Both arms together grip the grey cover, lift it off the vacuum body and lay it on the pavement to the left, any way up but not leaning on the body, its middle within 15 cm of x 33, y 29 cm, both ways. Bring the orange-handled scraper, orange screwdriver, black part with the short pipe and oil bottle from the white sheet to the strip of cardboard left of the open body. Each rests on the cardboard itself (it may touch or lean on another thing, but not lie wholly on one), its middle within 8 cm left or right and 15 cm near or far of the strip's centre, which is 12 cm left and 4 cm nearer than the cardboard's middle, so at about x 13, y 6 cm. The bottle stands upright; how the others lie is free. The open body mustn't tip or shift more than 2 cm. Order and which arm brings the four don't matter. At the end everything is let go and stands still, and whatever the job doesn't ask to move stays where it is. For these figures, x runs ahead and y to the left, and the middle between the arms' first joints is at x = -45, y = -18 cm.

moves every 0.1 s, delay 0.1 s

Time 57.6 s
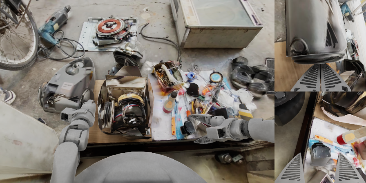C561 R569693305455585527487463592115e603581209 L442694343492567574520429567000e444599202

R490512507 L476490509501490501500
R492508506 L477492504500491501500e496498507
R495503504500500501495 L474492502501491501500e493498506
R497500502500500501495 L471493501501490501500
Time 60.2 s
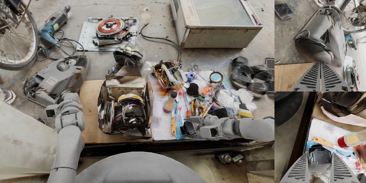C561 R564695307454584527487463592076e600582211 L418684347465566566495428569000e443596211

R497446501502502504500 L512462502496512511500
R492440500505502506500 L506457507495517516500e477502489
R488441499506503508500 L500456508494520520500e470500493
R483442499506503510500 L495454510494521522500
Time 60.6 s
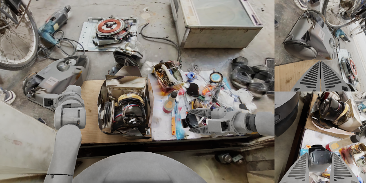C561 R561671309448578534493457590076e611575203 L422668349467564569520433571000e439597207

R480442499506503511500 L498454510494522521500
R470448499506503510500 L496455510494522521500
R461454498505504509500e507493479 L492456510494521522500e474493504
R450465498503506505500e499504482 L483451512495514522514e486493511
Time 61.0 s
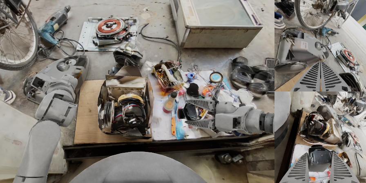C561 R550646311439566544505447585076e619567195 L421650352470561574559450564000e426595208

R440479494500507503500 L478446513496507520510
R436485496500506501500 L468442514497503519520
R436486502501507501500 L460441515498501520514
R433486504502507501500 L458442515499500520521e501491521
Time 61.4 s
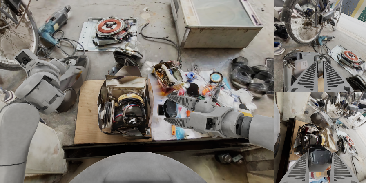C561 R527638310441563550515447584076e615572191 L409629357461556573575474560019e421591214

R433483507503507502500 L459442514499500519516e505493519
R433483507502505502500 L474455511498501514517
R432486507502503501500e451534521 L475460510499501513511
R432487507502502501500e449529523 L479472506499500510508e503496510
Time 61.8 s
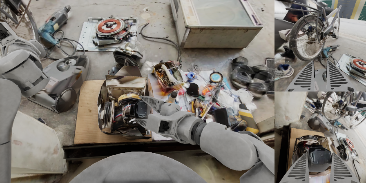C561 R500637309444563555521447582076e601585197 L394609361449546573580494560042e420587221

R430489504 L486483504499500506500e512501506
R433491505 L501496503
R433491506 L502499501
R433491506
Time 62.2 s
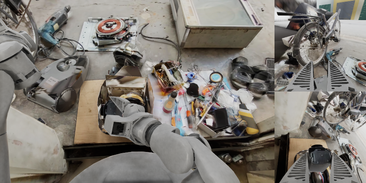C561 R472636308445562555522447582075e580594205 L389602363445542572580500560047e421587224

R432492506 Le517506501
R433499504 Le521507501
R435506502 L508504501
R449527500499500498500
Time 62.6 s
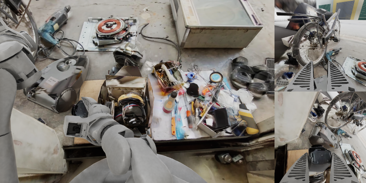C561 R446638308445562556522447582075e559596212 L389602363446542572580500560047e425588224

R462544499496500496500
R481556498495500494500 Le518504501
R492560495494499494500 Le519505501
R500562496494500495500 L505502501
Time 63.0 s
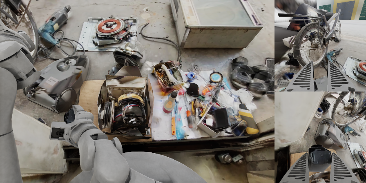C561 R434658308450569552519450585075e543594212 L388602363445542572580500560047e427588224

R501562497495500495500
R500554497495499495500 L497500499
R499544498496499496500 L498500499
R498529500 Le513503500
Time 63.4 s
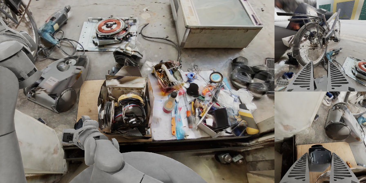C561 R436683306456577546515456589075e534591213 L389602363445543572580500560047e429589224

R497519499499500499500 Le513503500
R498514500 L503501501
R498511502
R499510502
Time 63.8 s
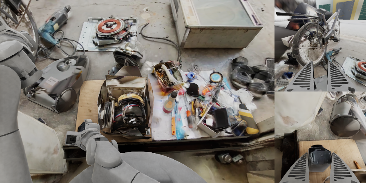C561 R436692305457579544514457589075e528588214 L389602363446543572580500560047e432589224

R499508502
R498503502500500501529
R497498503500500501529 Le507501500
R498498503500500501516 Le506501500
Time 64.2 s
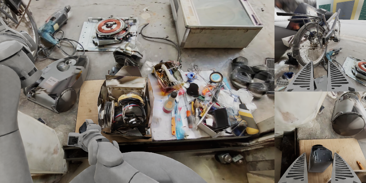C561 R436696305457579544514457589094e525587214 L388602363445542572580500560047e432589224

R499498502 L502500500
R499498501
hold
hold
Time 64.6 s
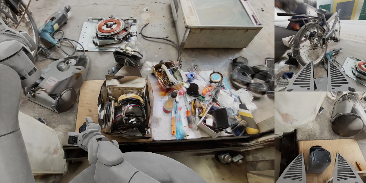C561 R436695306456578544514457589102e525586214 L389602363445542572580500560047e434589224

hold
hold
hold
hold
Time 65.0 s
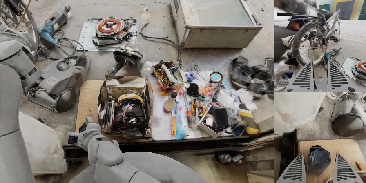C561 R436695306456578544514457589102e526587214 L389602363446543572580500560047e434589224

hold
R502490499
R504479497
R508465497501502500500
R510457496500503501500
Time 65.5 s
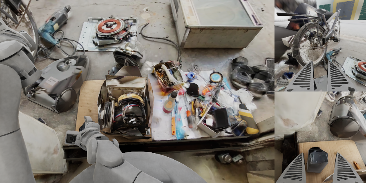C561 R436688305456578544515458589102e531589213 L389602363446542572580500560047e434590224

R508460497499509506495
R508465501499514509495
R506469498498515510492
R504470497497515510495
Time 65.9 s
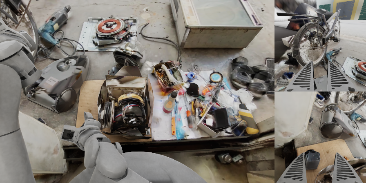C561 R439672305455575550532461587096e537594207 L389602363445542572580500560047e434590224

R504471496497515510493
R504471496497515511495
R507474496497515511492
R509477496497515511494
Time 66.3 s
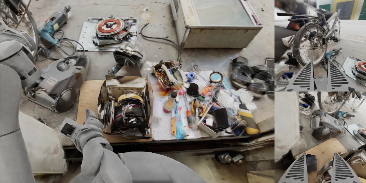C561 R443659306456570557555471578086e535596197 L389602363445542572580500560047e434590224

R520478497497516510492
R530478497496516508495
R546487498497516506493
R558495500498516505495
